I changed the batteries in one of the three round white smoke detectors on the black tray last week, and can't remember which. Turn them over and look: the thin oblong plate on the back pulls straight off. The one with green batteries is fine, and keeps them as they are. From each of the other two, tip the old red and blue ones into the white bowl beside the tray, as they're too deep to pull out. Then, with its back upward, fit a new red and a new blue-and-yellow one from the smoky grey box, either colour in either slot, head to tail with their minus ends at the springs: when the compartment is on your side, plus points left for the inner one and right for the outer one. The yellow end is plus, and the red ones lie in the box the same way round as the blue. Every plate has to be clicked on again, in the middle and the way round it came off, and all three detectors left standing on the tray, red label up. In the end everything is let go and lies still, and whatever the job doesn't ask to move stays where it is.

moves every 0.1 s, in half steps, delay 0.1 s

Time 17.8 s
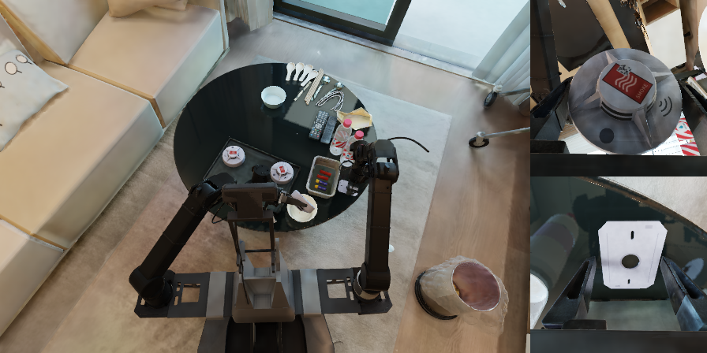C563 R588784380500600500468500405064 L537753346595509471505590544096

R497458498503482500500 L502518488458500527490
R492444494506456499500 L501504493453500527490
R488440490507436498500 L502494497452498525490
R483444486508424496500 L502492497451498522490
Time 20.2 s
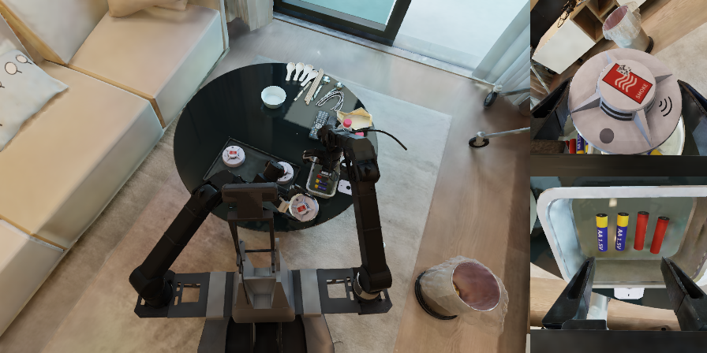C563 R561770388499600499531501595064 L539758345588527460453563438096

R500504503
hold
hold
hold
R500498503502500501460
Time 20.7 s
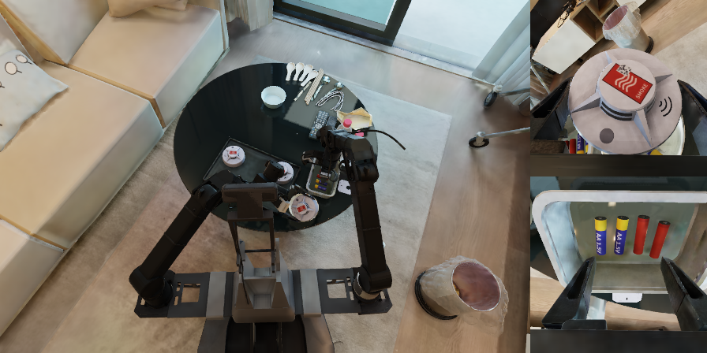C563 R561770388499600499530501595064 L539758345588527460453563438096

R502500501502500501460
R500500500500500500469
R500498500500500500488
hold
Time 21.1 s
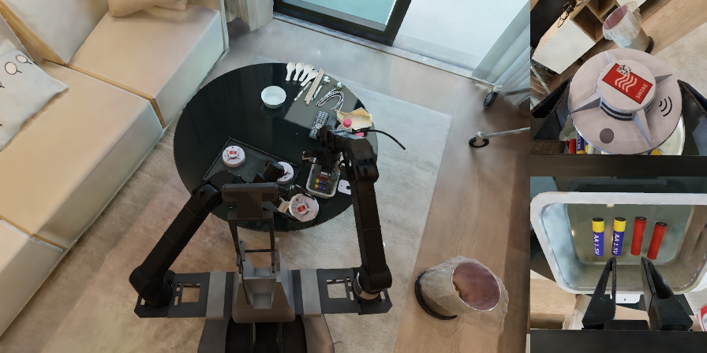C563 R561770389499600500530500596021 L539758345588527460453563438096

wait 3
R498502499
R498506499
R498520493500506500500
R496532492500512500500
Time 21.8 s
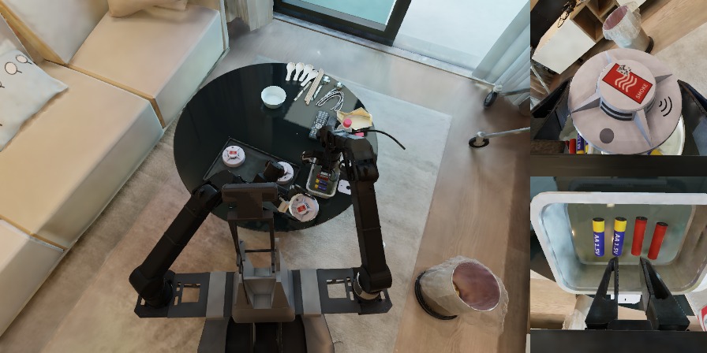C563 R561771389499600501531500595021 L539758345588527460453563438096

R496540486498512499500
R496548486498510499500
R497544488498506499500
R499538492
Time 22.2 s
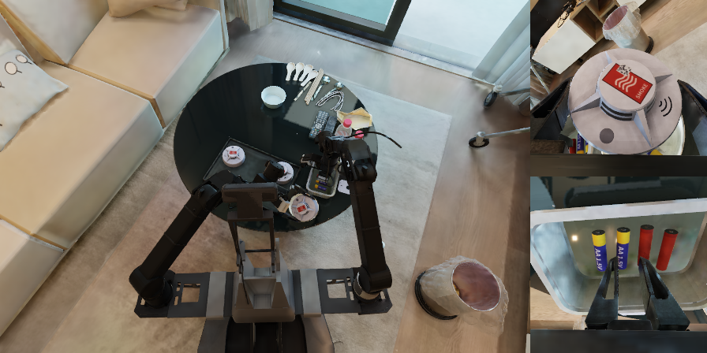C563 R560779387499600501538500593021 L539758345588527460453563438096

R498526496
R500518497
R500510497
R498506499
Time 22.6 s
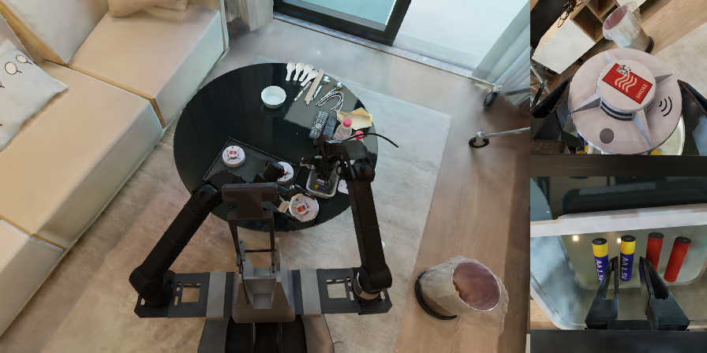C563 R560782387499600501538500593021 L539758345588527460453563438096

hold
hold
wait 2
R500502500500502500480 L499492504511502493490
R500500500500502500480 L498486509521502486490
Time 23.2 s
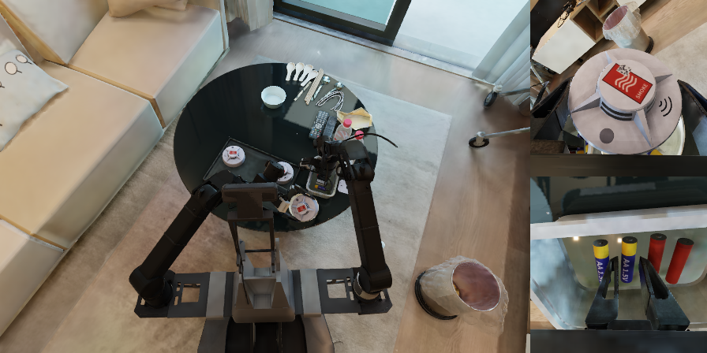C563 R560783387499600500538500592013 L539758345588526460453565440096

R500496500500500500488 L496472515540504473490
R500492500500500500488 L492454522556506463490
R500472500500500500488 L489442527565508454490
R500454500499502502490 L489438527570508451490
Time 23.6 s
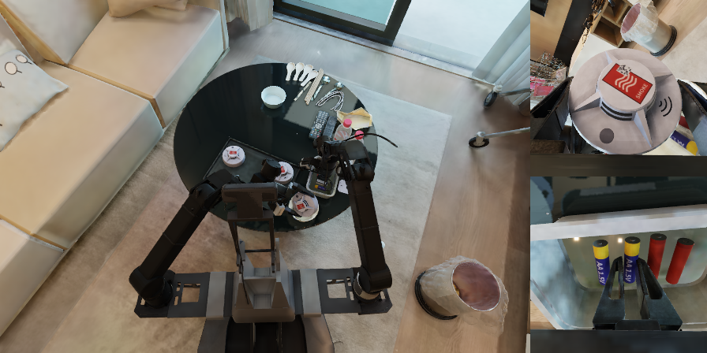C563 R560782386500600499538501592013 L538751348592518464471591471096

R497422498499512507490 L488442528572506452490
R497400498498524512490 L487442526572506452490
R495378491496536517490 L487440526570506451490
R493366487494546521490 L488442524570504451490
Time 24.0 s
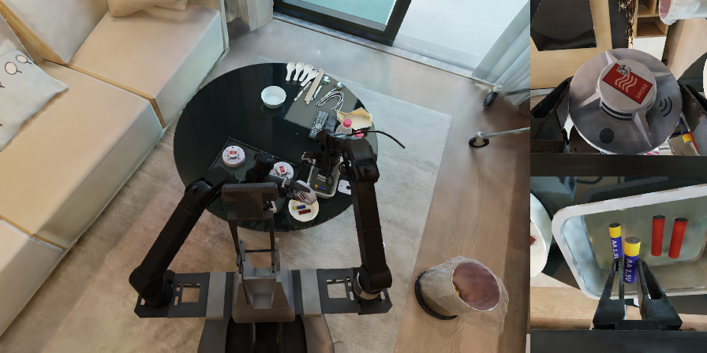C563 R558766383492600496552508585000 L536740353594504465505597523096

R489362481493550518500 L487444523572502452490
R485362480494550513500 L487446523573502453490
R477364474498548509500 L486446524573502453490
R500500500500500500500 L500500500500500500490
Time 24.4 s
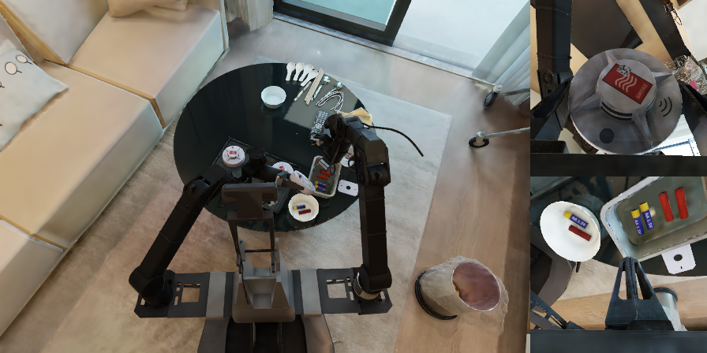C563 R556740379482598495579518559000 L534729357592491462534566567096

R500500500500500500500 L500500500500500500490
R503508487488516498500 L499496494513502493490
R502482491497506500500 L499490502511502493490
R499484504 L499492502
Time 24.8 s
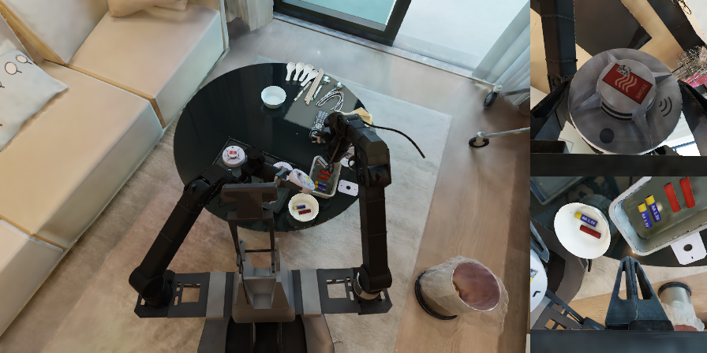C563 R555741378482598494579518559000 L534730357592491462534567566096

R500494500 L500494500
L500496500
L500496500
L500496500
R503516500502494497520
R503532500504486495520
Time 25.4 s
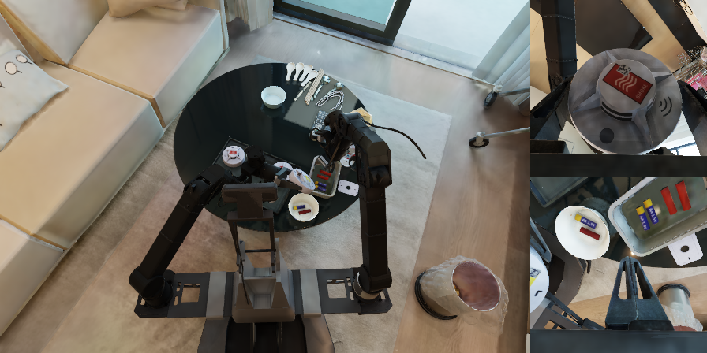C563 R555741379482598496578517560006 L534730357592491461534567566096

R505572497504470488514
R508602496505458484500
R506622489504454483500
R507626488504454483500
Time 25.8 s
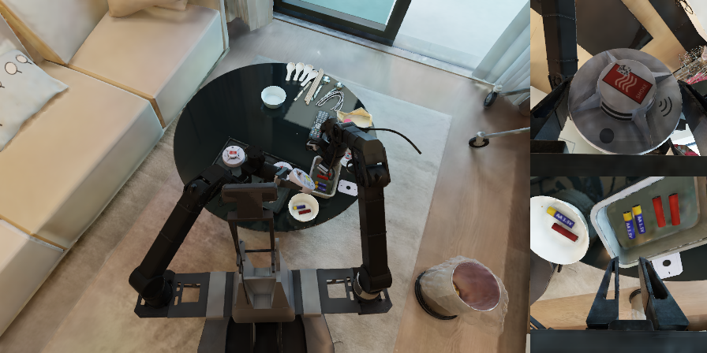C563 R557757380492600499560505580020 L534729357592491461534567566096

R504594488503466487500
R500566487501478493500
R501532493500490497500
R500512497
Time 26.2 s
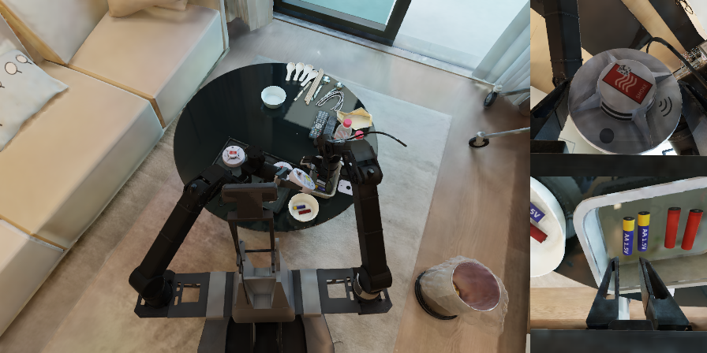C563 R558771379499600500545501589020 L534729357592491461534567566096

hold
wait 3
R500512497
R500520497
R500536497
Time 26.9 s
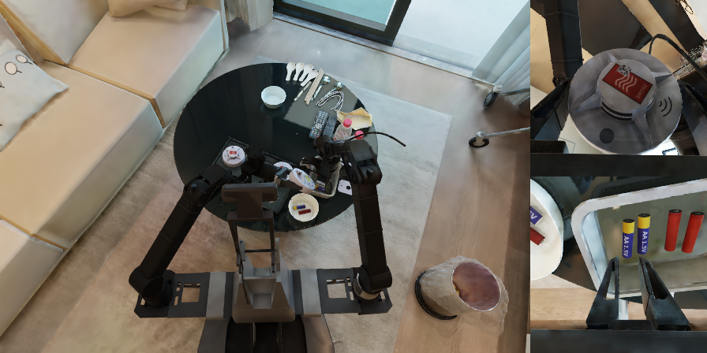C563 R558772379499600501545500589020 L534729357592491461534567566096

R499548494500498497500
R499548494
R499542492
R500528497
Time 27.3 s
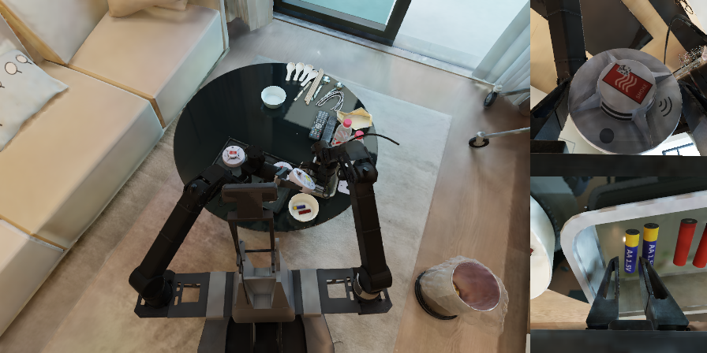C563 R557781379500600501545499589020 L534729357592491461534567566096

R501520498
R500510500
R501504498
hold
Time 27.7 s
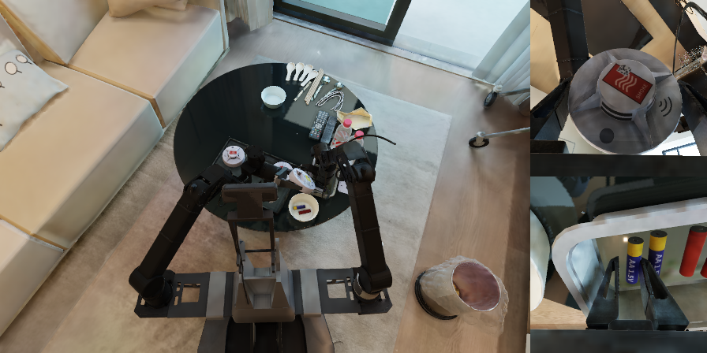C563 R557783378500600500545500589020 L534729357592491461534567566096

hold
hold
hold
R502500501500500500480 L499494504509500495490
R502500501500500500480 L498488506517500488490
